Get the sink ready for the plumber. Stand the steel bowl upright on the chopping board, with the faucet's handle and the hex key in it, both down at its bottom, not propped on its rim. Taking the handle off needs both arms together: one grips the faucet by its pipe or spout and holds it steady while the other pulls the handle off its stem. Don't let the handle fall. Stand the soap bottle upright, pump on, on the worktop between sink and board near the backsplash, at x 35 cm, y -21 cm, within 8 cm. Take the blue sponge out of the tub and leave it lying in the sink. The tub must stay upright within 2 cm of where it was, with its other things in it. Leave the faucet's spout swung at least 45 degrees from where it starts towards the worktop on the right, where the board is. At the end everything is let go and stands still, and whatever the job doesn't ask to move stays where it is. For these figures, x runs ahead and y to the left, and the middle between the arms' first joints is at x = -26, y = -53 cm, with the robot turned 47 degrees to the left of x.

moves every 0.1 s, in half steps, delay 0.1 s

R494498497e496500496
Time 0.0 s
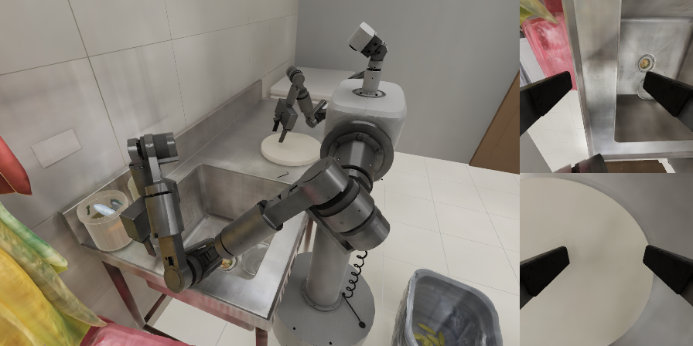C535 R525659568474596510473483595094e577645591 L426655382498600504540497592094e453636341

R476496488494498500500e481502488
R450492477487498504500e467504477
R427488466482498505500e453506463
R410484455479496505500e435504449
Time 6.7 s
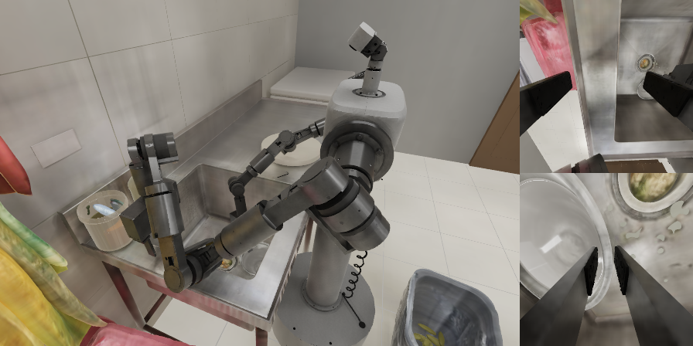C535 R487751450512597480439523576014e530631505 L426655382498600504540497592094e453636341

R500500500500500500492
R500500500500500500492
R500500500500500500492
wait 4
R497498506e497498506
R489492523501502499492e496496504
R478482543506504497492e496494501
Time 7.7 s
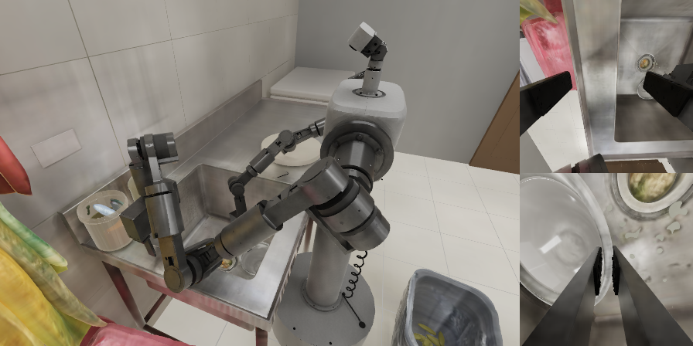C535 R486750451512597480439523576009e530630505 L426655382498600504540497592094e453636341

R469472559508504494492e497494497
R463460570510504493492e497494494
R457442573507506493492e494490500
R456426577504508493492e494490503
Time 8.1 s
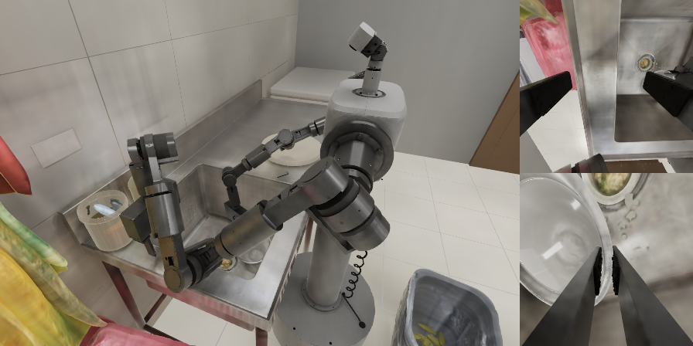C535 R479743465516598486443521579009e529629506 L426655382498600504540497592094e453636341

R455412576504508493492e493488502
R462398566501504493492e491486497
R460382556496502496492e491488497
R464370549493500499492e494494497
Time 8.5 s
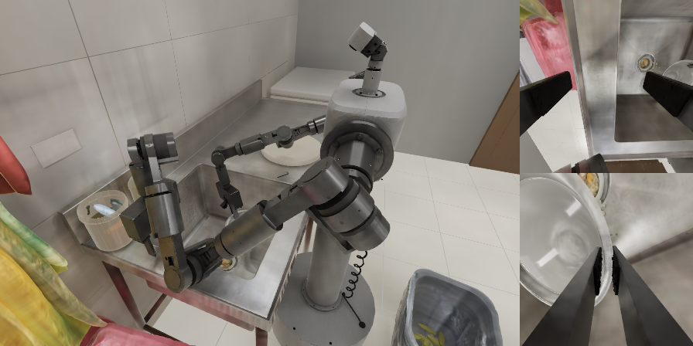C535 R470723480521597486447523582009e527626506 L426655382498600504540497592094e453636341

R475362534492496500492e493490502
R486362523490494502492e493488502
R496362513487490504492e494490500
R503366508489488506492e496492499
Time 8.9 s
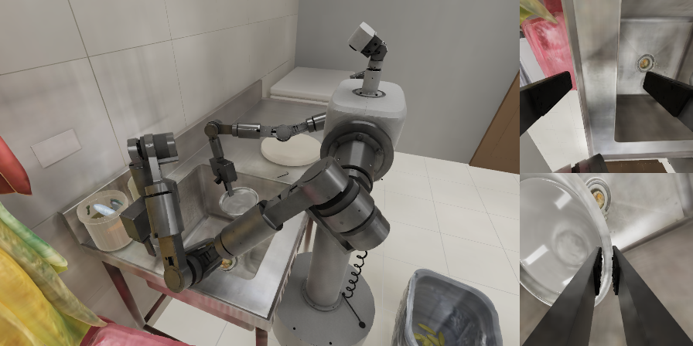C535 R466693486521596479444529578009e526624506 L426655382498600504540497592094e453636341

R514378503490486507492e494490500
R520392500490486507492e497494500
R523410497492486506492e496492501
R523428497494486506492e496492501
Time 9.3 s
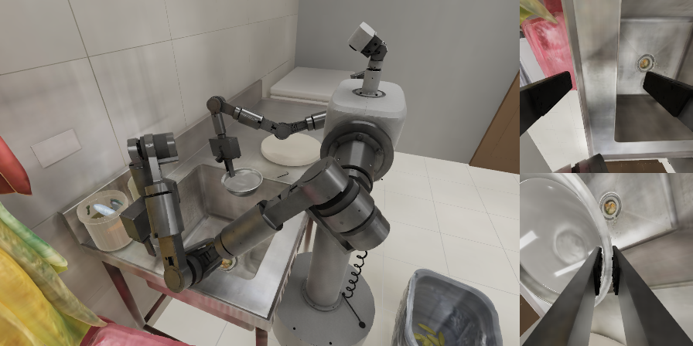C535 R469668487519595474435532569009e525622506 L426655382498600504540497592094e453636341

R517448500497490506492e497494500
R511472500499494501492e497496500
R504490499e499496501
hold
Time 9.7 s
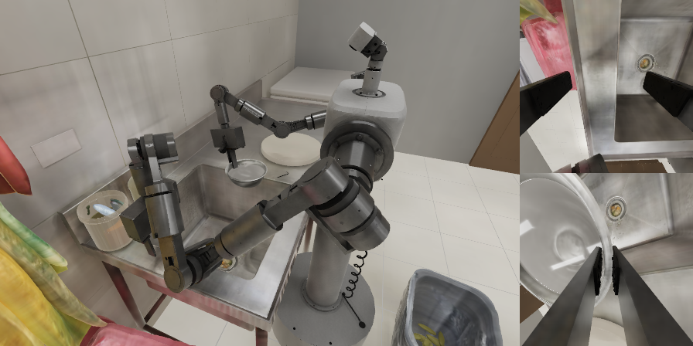C535 R472658487518595473430531564009e524621507 L426655382498600504540497592094e453636341

hold
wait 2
R499498507500502500492e500502506
R493496530499506501492e498508526
R490494560497512506492e500514552
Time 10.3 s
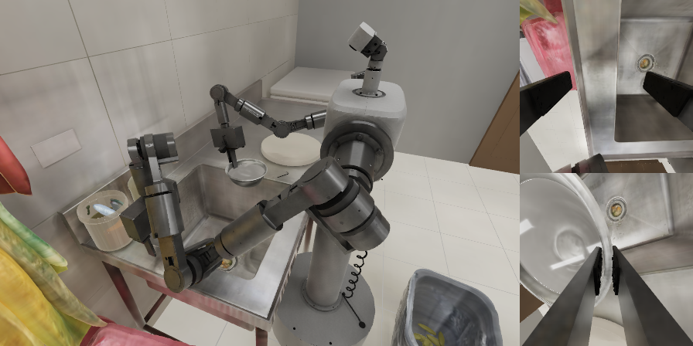C535 R472658488518595473430532564009e524621509 L426655382498600504540497592094e453636341

R487492588497516509492e501520576
R489488615497520509492e503518600
R500486633499522507492e511520619
R511486647500520508492e522522633
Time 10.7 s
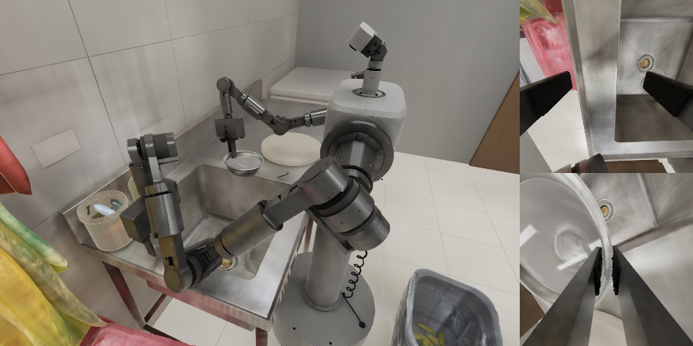C535 R470655508508595469437529572009e525625526 L426655382498600504540497592094e453636341

R528486655502520510492e535522642
R548486660503518508492e549520648
R566490659504514504492e562514649
R583494650506512500492e575510644
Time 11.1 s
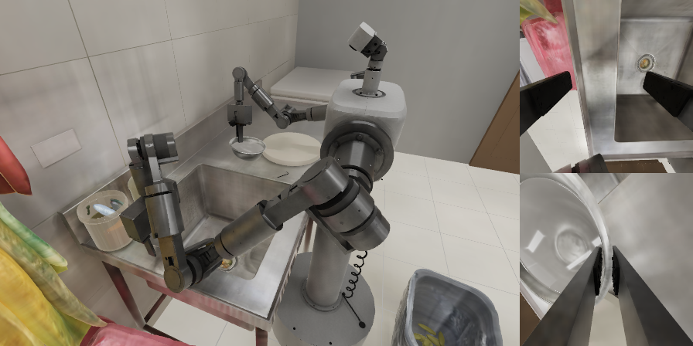C535 R477652540498595470445524580009e533629555 L426655382498600504540497592094e453636341

R599498637508510497492e586506636
R610500623508508494492e593504623
R615502608508506491492e595500609
R613504590507506490492e594498593
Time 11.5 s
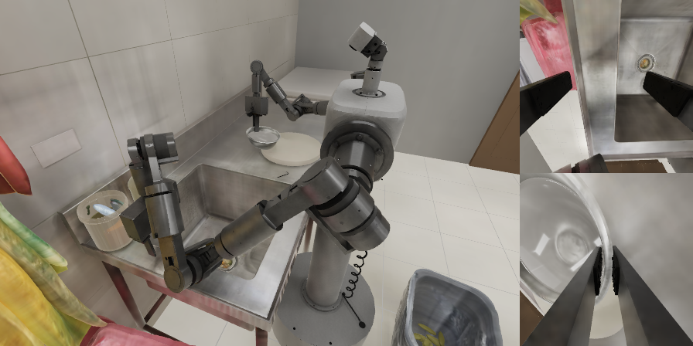C535 R498651567499597475451521584009e550630582 L426655382498600504540497592094e453636341

R606504569505504489492e585496573
R592504555504502490492e573494560
R569502538504502493492e556496540
R540500522e532496522
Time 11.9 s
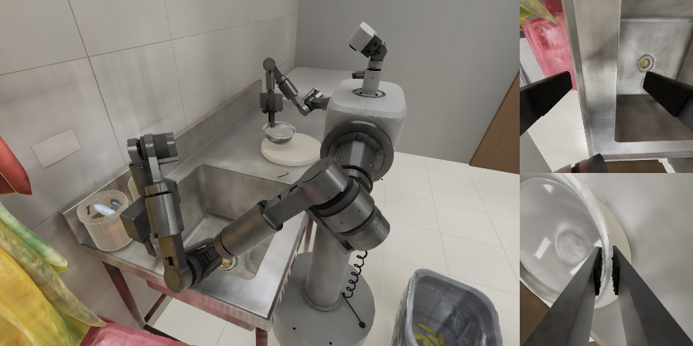C535 R519652581505598479454521586009e566629597 L426655382498600504540497592094e453636341

R514500508e511498508
hold
hold
hold
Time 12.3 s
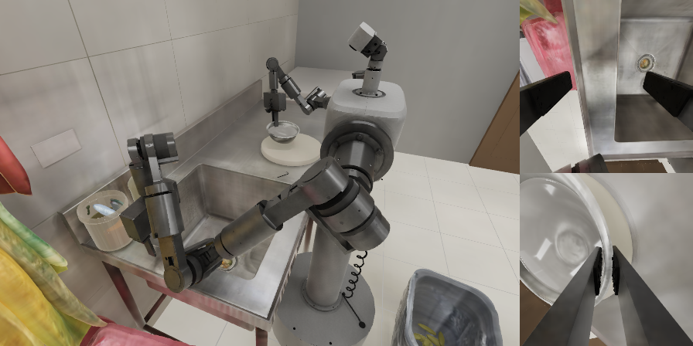C535 R523651583506598480455521587009e571629600 L426655382498600504540497592094e453636341

hold
R500510500e506502503
R500528500e519508507
R500532500e521508507
R501516501e510504504
hold
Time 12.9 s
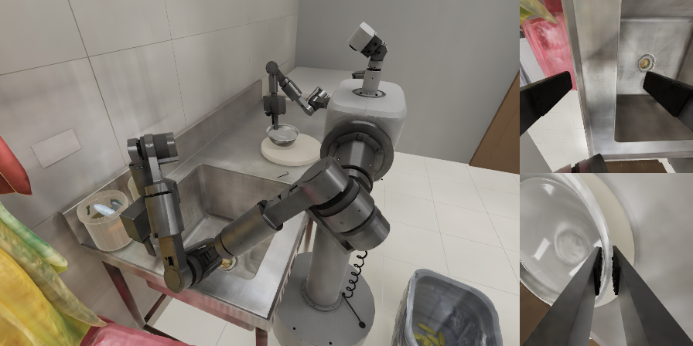C535 R523656582507598479455521587009e573630601 L426655382498600504540497592094e453636341

hold
hold
hold
R500500500499500499527
R500500500499500499527
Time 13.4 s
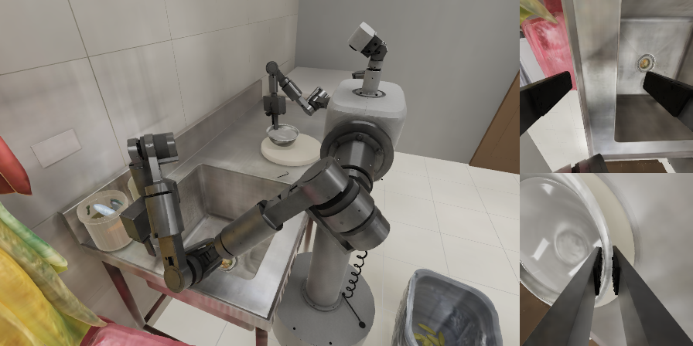C535 R523656582507598479455521587014e573630601 L426655382498600504540497592094e453636341

R500500500500500500516
hold
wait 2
R496498499500494506500e503500503
R486488497499482518500e514498508
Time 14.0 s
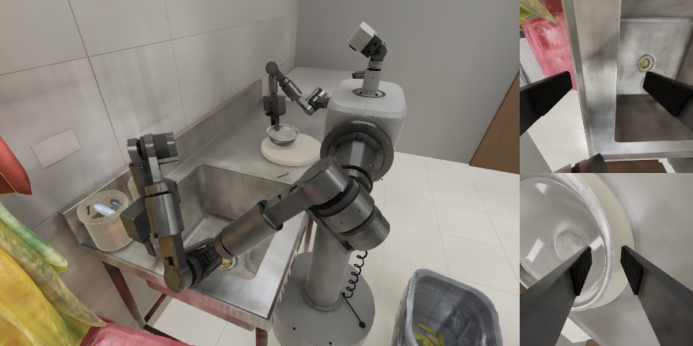C535 R523656582506598479454521586035e574630601 L426655382498600504540497592094e453636341

R477474495499468533500e530494518
R472462489502454547500e543490525
R471446478505444555500e554488530
R478434465510436559500e561484531
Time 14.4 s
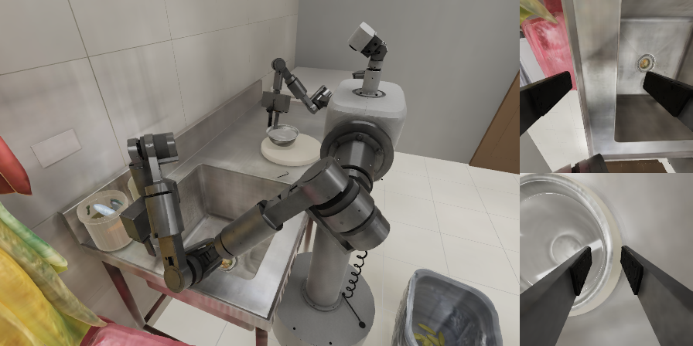C535 R517650580485597479427503569035e581629605 L426655382498600504540497592094e453636341

R489426454514432561500e567484531
R502424441517432558500e567482529
R516428432519434555500e565482524
R527438429519442546500e563482522
